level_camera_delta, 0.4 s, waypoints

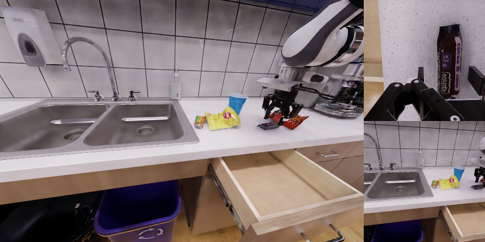R 420 212 457, 1 100 -3, -26 3 96, 63. Camera 441, 2 46 89, 100 -5 0

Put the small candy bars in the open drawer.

R499529507503498501501
